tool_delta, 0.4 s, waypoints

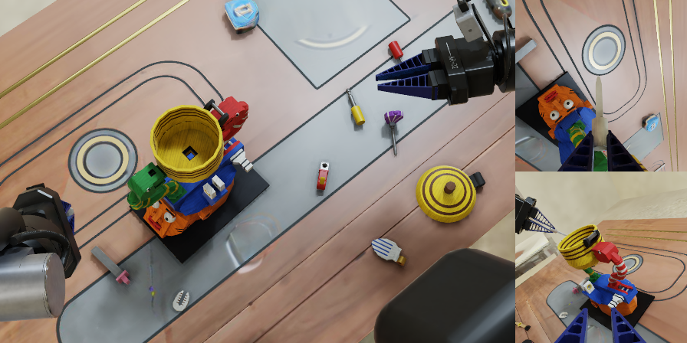R 182 928 475, -99 12 -7, -1 42 91, 20. L -264 951 283, -5 85 53, -28 -52 80, 12. Camera 1201, 0 94 34, 100 0 0

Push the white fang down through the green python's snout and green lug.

R500500500500500500499 L439533470518482456488
